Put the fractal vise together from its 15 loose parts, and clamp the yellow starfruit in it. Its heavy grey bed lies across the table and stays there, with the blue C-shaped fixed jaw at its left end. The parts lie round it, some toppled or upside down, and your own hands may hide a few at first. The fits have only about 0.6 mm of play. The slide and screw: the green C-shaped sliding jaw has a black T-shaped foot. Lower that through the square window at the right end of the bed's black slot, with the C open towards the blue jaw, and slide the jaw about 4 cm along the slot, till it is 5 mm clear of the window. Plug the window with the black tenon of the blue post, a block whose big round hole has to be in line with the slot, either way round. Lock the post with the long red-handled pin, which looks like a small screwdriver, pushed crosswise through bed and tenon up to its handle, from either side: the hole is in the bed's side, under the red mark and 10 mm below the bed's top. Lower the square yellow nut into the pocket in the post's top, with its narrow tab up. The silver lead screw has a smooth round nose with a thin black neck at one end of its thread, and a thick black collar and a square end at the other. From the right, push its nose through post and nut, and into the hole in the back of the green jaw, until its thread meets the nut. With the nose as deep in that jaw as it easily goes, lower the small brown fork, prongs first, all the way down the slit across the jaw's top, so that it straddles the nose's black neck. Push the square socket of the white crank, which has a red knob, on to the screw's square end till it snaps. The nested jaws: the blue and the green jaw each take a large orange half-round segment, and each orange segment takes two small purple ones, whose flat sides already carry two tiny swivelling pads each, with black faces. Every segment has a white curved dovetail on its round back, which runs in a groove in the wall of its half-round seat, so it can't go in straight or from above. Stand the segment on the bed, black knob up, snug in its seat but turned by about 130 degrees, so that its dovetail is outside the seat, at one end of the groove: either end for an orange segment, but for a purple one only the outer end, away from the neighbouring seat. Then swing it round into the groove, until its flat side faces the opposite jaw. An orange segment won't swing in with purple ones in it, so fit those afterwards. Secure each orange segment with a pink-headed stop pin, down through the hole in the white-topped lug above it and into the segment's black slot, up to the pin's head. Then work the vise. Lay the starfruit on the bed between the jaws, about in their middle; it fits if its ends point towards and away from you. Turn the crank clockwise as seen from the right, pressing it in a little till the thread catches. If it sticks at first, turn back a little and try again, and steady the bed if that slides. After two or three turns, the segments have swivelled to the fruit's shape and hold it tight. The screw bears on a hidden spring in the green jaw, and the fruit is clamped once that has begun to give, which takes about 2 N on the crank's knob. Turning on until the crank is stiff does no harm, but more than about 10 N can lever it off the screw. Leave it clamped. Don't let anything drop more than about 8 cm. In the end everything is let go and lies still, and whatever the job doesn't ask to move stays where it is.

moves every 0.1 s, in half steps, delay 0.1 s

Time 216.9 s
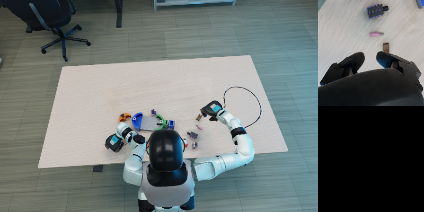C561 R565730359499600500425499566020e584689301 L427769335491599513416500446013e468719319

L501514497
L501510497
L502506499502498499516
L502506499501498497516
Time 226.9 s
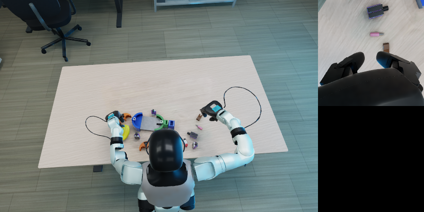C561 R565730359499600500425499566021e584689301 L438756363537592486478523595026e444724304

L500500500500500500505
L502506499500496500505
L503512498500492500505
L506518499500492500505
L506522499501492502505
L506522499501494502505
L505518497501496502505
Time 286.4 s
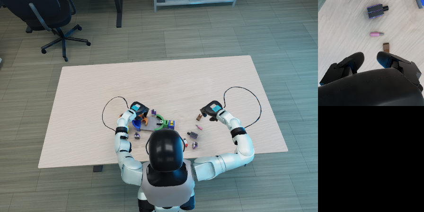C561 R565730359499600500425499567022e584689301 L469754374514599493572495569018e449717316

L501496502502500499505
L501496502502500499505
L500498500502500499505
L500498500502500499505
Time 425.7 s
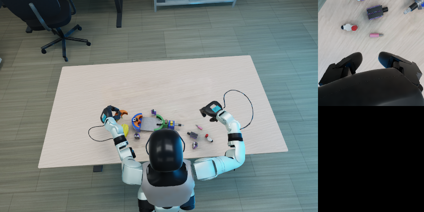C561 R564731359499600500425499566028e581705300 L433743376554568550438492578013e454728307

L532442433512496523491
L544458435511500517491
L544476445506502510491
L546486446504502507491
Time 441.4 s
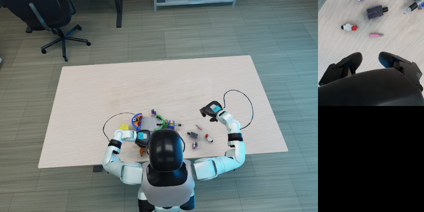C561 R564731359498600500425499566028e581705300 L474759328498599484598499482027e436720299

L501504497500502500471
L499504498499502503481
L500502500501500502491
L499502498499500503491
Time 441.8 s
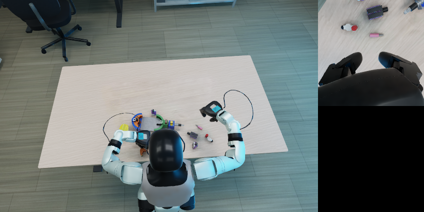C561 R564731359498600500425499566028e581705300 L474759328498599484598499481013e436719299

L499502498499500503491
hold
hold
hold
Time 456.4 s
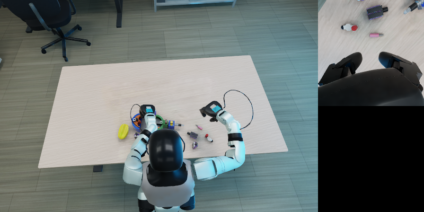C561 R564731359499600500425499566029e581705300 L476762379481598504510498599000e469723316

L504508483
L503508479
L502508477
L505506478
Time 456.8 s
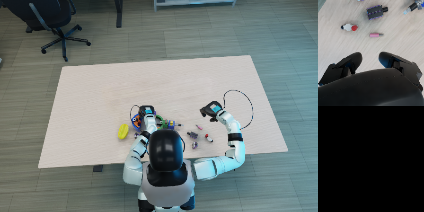C561 R564731359499600500425499566029e581705300 L474762377481598504509497600000e467724315

L507508477
L506508475
L508508474
L508508474
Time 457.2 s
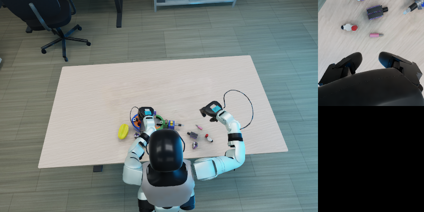C561 R564731359499600500425499566029e581705300 L474762375481598505509497600000e465726312

L508510474
L509510476494502499500
L509510476494502499500
L508510474494504499500
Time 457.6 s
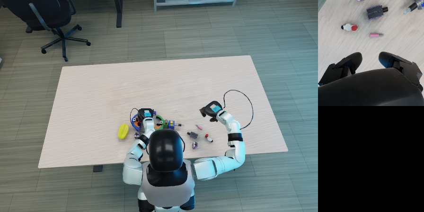C561 R564731359499600500425499566029e581705300 L473761372480598505509497600000e463727311

L508510474494504499500
L506510472494504499500
L506510472494502499500
L505508474
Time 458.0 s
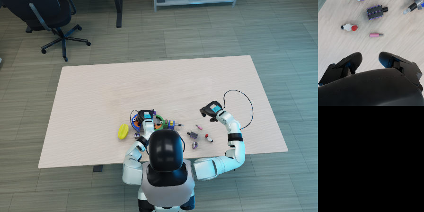C561 R564731359499600500425499566029e581705300 L473762369480598505509497600000e461728309

L505508474
L502508480
L500504481
L496504482
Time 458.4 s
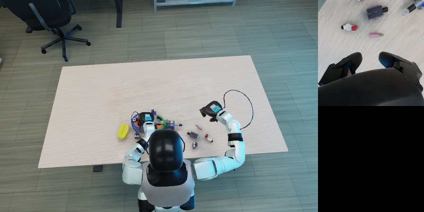C561 R564731359499600500425499566029e581705300 L475763366482598503511499599000e460729306

L494502478
L495502480
L495502480
L497502480
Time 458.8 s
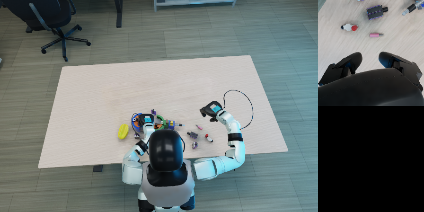C561 R564731359499600500425499566029e581705300 L475763363482598503512500599000e459730305

L495502484
L497504480
L498506478
L500500500500500500500
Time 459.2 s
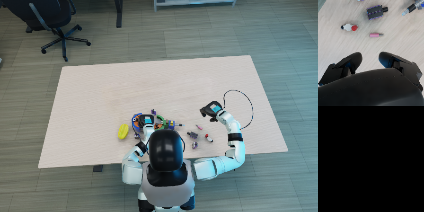C561 R564731359499600500425499566029e581705300 L475761362481598506512497599000e458731304

L500500500500500500500
hold
L498502497
L498502497
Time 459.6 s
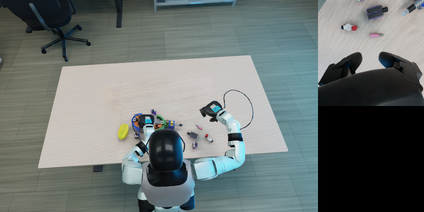C561 R564731359499600500425499566029e581705300 L475761362481598506513497599000e458731304

L494504494
L489506493497498499500
L480510491493500497500
L470514490492502495500
L471514492491514494500
L482510497492526491500
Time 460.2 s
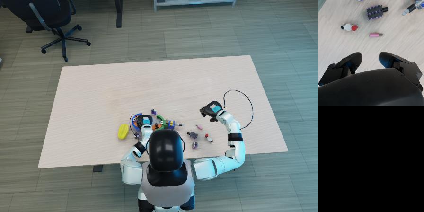C561 R564731359499600500425499566029e581705300 L472762362482598504515499599000e455730303

L490506504494536490500
L494504506493538488500
L497504507493538488500
L495504508493538488500
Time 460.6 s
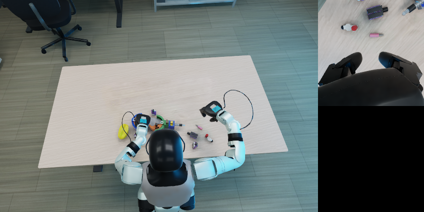C561 R564731359499600500425499566029e581705300 L470763363487599504534501594000e449728302

L496504509493540488500
L497506507492540486500
L500508504492540486500
L504510502490538487500
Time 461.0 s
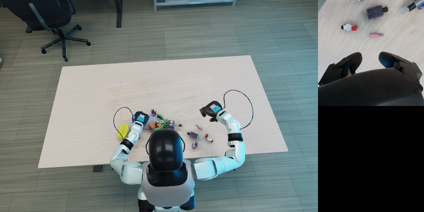C561 R564731359499600500425499566029e581705300 L469762365493600505555500583000e444724303

L512510504491534489500
L522512505491528489500
L500500500500500500500
L500500500500500500500
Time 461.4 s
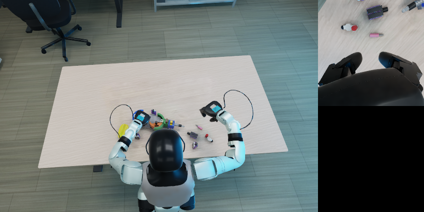C561 R564731359499600500425499566029e581705300 L470763367496600503567501574000e443722305

L494500483500494500500
L490500492
L493498493
L492500498
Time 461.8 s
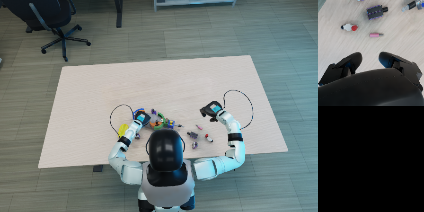C561 R564731359499600500425499566029e581705300 L470763365495600503567501574000e442722305

L492500498
L492500498
L492500498
L493500500
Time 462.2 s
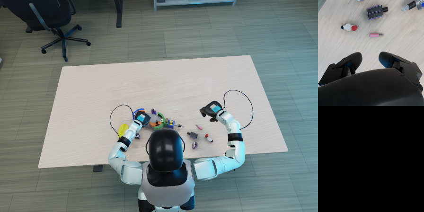C561 R564731359499600500425499566029e581705300 L470763365496600502567501574000e442722305

L496498500
hold
hold
hold
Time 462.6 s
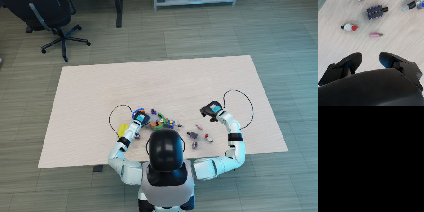C561 R564731359499600500425499566029e581705300 L470763365496600502566501575000e442722305

hold
L498494501
L499486503
L500472504503500501500
L501460506
L490448511506498499536
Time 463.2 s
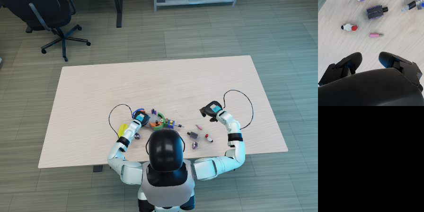C561 R564731359499600500425499566029e581705300 L469761365495600502566502575000e441721304

L478442514502494496536
L468458513501492494531
L470476512499492494520
L473492510499492494513
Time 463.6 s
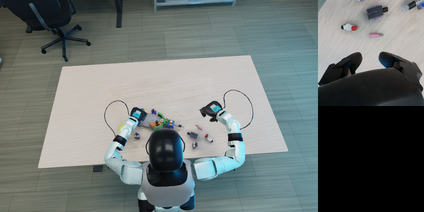C561 R564731359499600500425499566029e581705300 L465753366496600503564500577022e438718304

L473496510497492495510
L477496509500494496508
L486496508501496497506
L490498506501498497506
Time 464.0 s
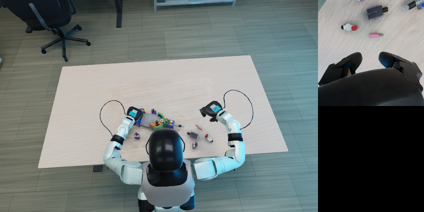C561 R564731359499600500425499566029e581705300 L461753367498600500561501579028e437717304

L490502506501498497505
L488506507501498497505
L486506508502496499505
L491502508502498499505
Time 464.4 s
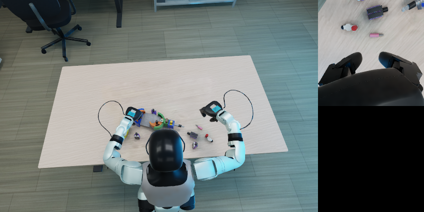C561 R564731359499600500425499566029e581705300 L459754368499600500560501580028e437717305

L497500507502498499505
L500498504502500499505
L502496503502500499505
L502496503502500499505
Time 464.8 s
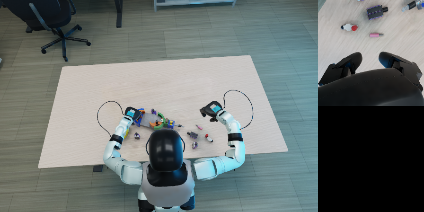C561 R564731359499600500425499566029e581705300 L458755368499600500559501581028e437717305

L502496503502500499505
L502496503502500499505
L502498503502500499505
L501498502502500499505
L501500502502500499505
L500500500500500500505
L500500500500500500505
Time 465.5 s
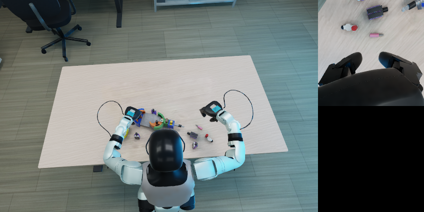C561 R564731359499600500425499566029e581705300 L458754368499600501559500581028e438717305

L499500498500500500505
L500506500500500500505
L501510502500500500505
L502516503500500500505
L502518503500500500505
L504518502498502501505
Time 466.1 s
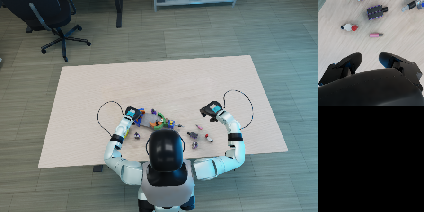C561 R564731359499600500425499566029e581705300 L458756369501600501558499581028e438717305

L503516501499502503505
L500516500499502503505
L500516500501502502505
L499520498499502503505
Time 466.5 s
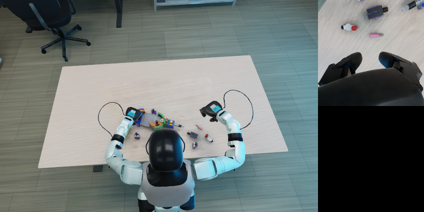C561 R564731359499600500425499566029e581705300 L459758369501600501558498581028e439718306

L502514499499502503505
L502514499499502503505
L500514500501502502505
L500512500501502502505
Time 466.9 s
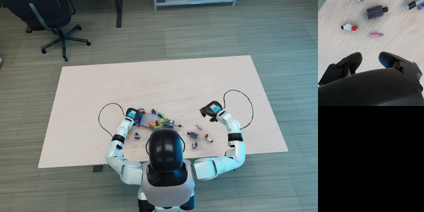C561 R564731359499600500425499566029e581705300 L459761369501600501558499581028e440719306

L500510500499502503505
L501506497499502503505
L501504497499502503505
L501502497499502503505
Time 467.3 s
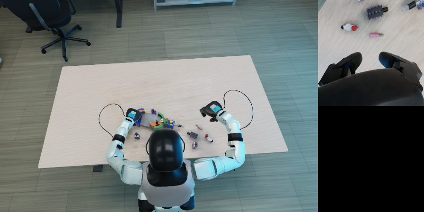C561 R564731359499600500425499566029e581705300 L459762369501600501558498581029e441719306

L499504498499502503505
L499504498499500503505
L499502498499500503505
L500500500501500502505
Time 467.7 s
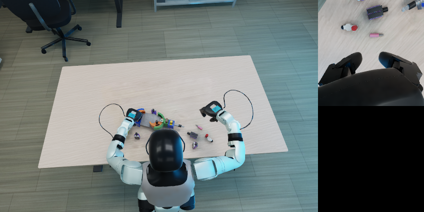C561 R564731359499600500425499566029e581705300 L459762369501600501558499581029e441719306

L501502497500502500505
L499502498500500500505
L499502498500500500505
L500500500500500500469
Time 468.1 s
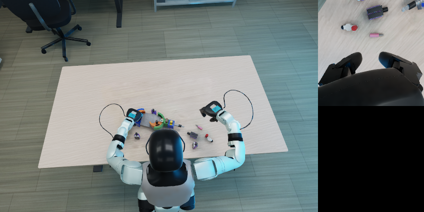C561 R564731359499600500425499566029e581705300 L459762369500600501559499581029e441719306

L500500500500500500469
L500500500500500500480
L501498502502500499486
L501500502502500499486
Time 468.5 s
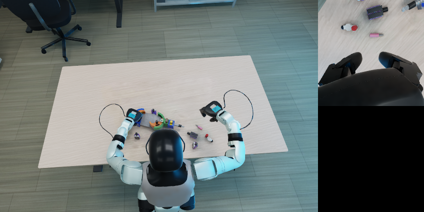C561 R564731359499600500425499566029e581705300 L459762369500600501559499581018e440719306

L501498502502500499486
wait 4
L502500492500498500490
L504502483502494499490
L506502475499492498490
L505504474497494499490
L505504474496494500490
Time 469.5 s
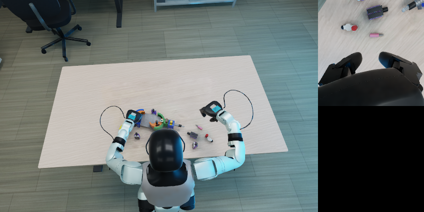C561 R564731359499600500425499566029e581705300 L459762367501600504555496584018e440721303

L506504475496496500490
L506504475496496500490
L507504477496496500490
L509504476494496501490
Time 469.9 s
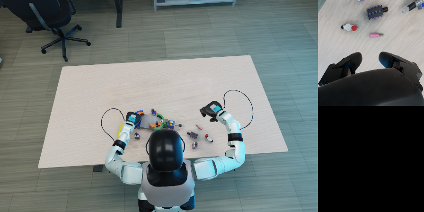C561 R564731359499600500425499566029e581705300 L459762365501600505550496586018e439722300

L509504476493496500490
L509504476494496499490
L509504476494496499490
L509504480
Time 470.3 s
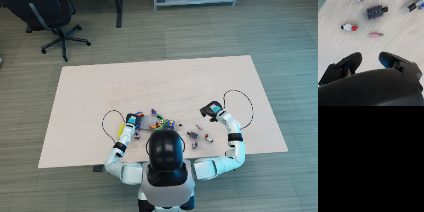C561 R564731359499600500425499566029e581705300 L459762362501600504546496589018e438723298

L508504486
L508504490
L508506490
L508506490
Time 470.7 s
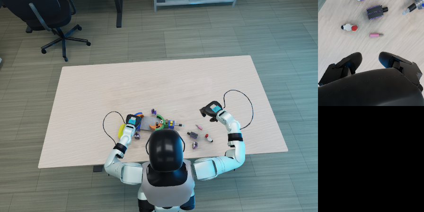C561 R564731359499600500425499566029e581705300 L459762361500600504545497589018e438723297

L508504490
L508504490
L508504490
L505506497
L501506502
L503508501496502500521
L503506501497500499521
L503506498499500498517
L501502497497500499511
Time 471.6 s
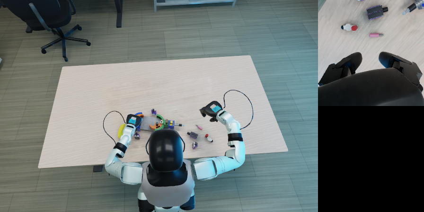C561 R564731359499600500425499566029e581705300 L460763361500600502546498589023e439723297

L502502499497500499508
L501502497497500499507
L501502497498500501506
L502500499500500500505
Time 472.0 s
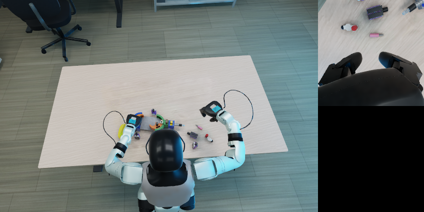C561 R564731359499600500425499566029e581705300 L459763361500600502546498589027e439723297

L502500499500500500505
L502500499499500498505
L500500500500500500505
L500500500500500500505
L500500500500500500505
L500500500500500500505
L500496500500500500505
L500492500500500500505
L500480500500500500505
L496470500500500500505
L496464500500500500505
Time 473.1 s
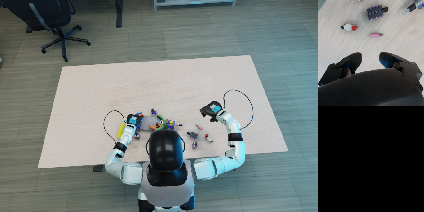C561 R564731359499600500425499566029e581705300 L460761361501600501547499588027e438723297

L498466501500500500505
L498472501500498500505
L497478502503498501505
L496486505503498501505
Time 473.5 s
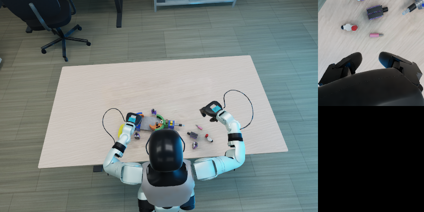C561 R564731359499600500425499566029e581705300 L460756360501600501547499588027e437722297

L495492503501500502505
L497496502500498500505
L495496503501498502505
L497496502500500500505
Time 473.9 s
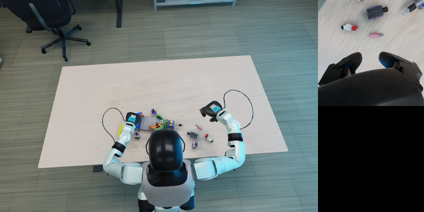C561 R564731359499600500425499566029e581705300 L460755361501600501547499588027e437722297

L498496501500500500505
L498498501500500500505
L497498502501500502505
L498498501501500502505
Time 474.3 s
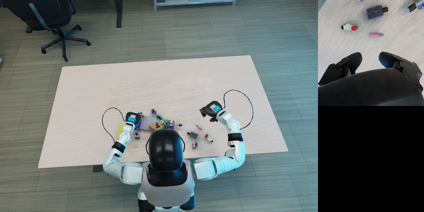C561 R564731359499600500425499566029e581705300 L460755361501600501547499588027e437721297

L498500501500500500505
L500500500500500500505
L500500500500500500505
L504494502500502500505
L510490505500506500505
L523484511500516500470
L536482513498524501470
L547492515497532502480
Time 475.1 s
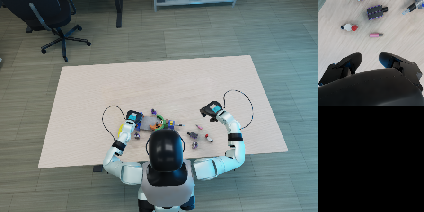C561 R564731359499600500425499566029e581705300 L462752363500600503551498586014e437720300

L555500517497536502500
L557514519496536500500
L554524518496534500500
L543536513496528500500
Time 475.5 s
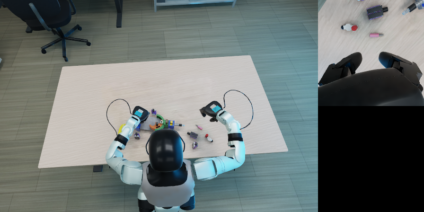C561 R564731359499600500425499566029e581705300 L471751367499600503567498574000e440719306

L533544508496522500500
L521536503498514501500
L513530502498510501500
L507526500
